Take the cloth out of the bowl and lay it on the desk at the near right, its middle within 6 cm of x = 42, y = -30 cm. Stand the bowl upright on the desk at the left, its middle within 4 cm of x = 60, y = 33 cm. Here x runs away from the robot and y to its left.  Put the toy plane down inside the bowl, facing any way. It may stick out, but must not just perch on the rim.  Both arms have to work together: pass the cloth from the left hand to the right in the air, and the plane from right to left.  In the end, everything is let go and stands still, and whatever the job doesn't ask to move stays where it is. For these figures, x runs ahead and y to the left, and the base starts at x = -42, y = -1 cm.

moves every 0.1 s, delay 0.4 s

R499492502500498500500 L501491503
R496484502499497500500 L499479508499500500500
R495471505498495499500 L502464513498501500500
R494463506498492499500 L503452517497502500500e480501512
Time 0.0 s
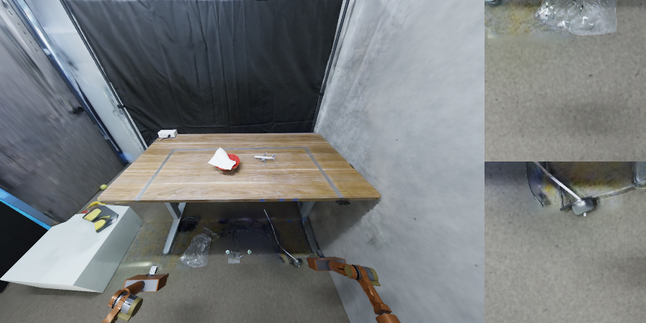C538 R609738317499592540600500502084e616650206 L386742299499591542600500502084e384646190 E500538

R493453510498490499500 L505443521497502499500e478503520
R492447511498490499500 L504438522497501499500
R492443513499490499500 L506436523497501499500
R492443512498489499500 L507436524497502499500
R492443512498489499500 L507436525497502499500
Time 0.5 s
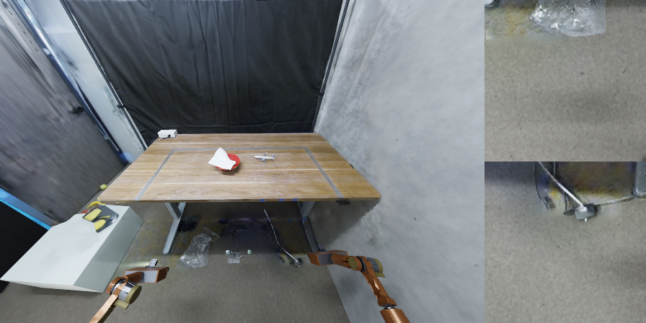C538 R607724320496592538599500511084e619650209 L390727304501593537600498501084e381646194 E500538

R492443512498490499500 L506436524497501499500
R491443512498490499500 L508435524497501498500
R491443513499489500500 L510436525498501498500
R488444511501488502491 L515437525499500497474
R484444509502487504491 L520439524500500495474
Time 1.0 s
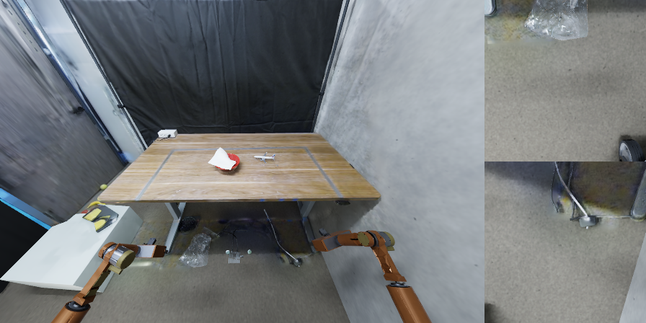C538 R603694327490594534595500530084e626651223 L394695314505596529600495498084e377650214 E500538

R479445506504485506500 L527442524502499493491
R475446505506485508500 L533445523503498493500
R471449502508484512500 L539449522504497491500
R468450500509483514500 L543452521505497490500
R467454497509483515500 L545454520506497489500
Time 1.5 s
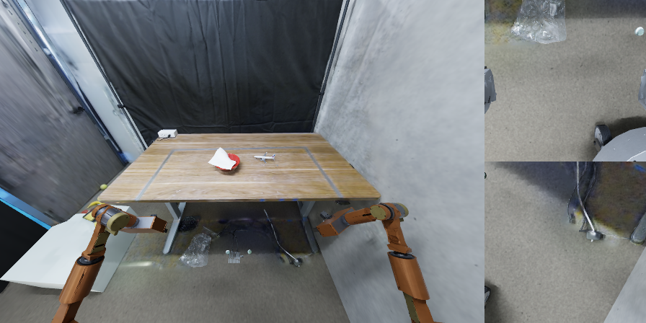C538 R595664332478592531586503551077e629649245 L404663326512596524599488497060e383650247 E500538

R465456496510482516500e493498512 L546455520506496489500
R465457495510482516500e491498511 L547456519506496489500
R465457495510483516500 L547456519506496489500
R465458495510483517500 L546456519506496489500
R464458495510483517500 L546456519506496489500
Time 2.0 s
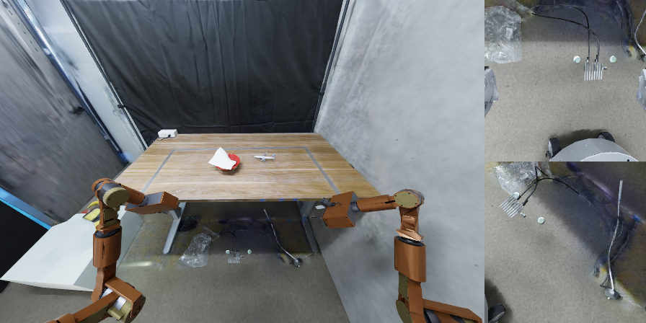C538 R579637332447578533564511576076e626647257 L426638336527591532596471501059e402644270 E500538

R465458495510483516500 L546456519506496489500e520482520
R465458495510482516500e481495519 L546457519506496489500e514482520
R469464496508485514500e485495517 L539462517505497490500
R474470496507487511500 L535465515504497491500
R481479496505491508500 L525474511504497494500e500490513
